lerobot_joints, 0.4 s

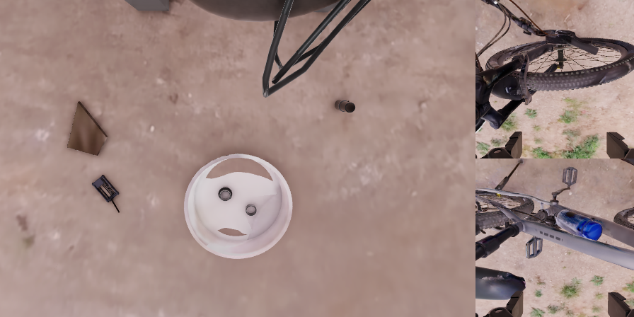R joints 44 -128 111 -94 -71 -42, 366 -295 868, 47 -3 -88, 1 100 -2, 88. L joints 71 -127 111 -104 -81 -15, 376 285 881, 50 -1 -86, 2 100 0, 88. Camera -247 -4 1282, -18 -1 -98, 1 -100 1
{"right_j1.pos": 44.0, "right_j2.pos": -127.7, "right_j3.pos": 110.7, "right_j4.pos": -94.3, "right_j5.pos": -71.2, "right_j6.pos": -42.4, "right_grip.pos": 100, "left_j1.pos": 71.4, "left_j2.pos": -126.8, "left_j3.pos": 111.2, "left_j4.pos": -103.6, "left_j5.pos": -81.4, "left_j6.pos": -15.1, "left_grip.pos": 100}

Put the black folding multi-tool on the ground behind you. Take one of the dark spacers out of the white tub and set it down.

{"right_j1.pos": 36.9, "right_j2.pos": -125.4, "right_j3.pos": 110.0, "right_j4.pos": -94.6, "right_j5.pos": -72.2, "right_j6.pos": -41.1, "right_grip.pos": 100, "left_j1.pos": 81.3, "left_j2.pos": -124.4, "left_j3.pos": 110.4, "left_j4.pos": -103.3, "left_j5.pos": -81.9, "left_j6.pos": -15.1, "left_grip.pos": 100}
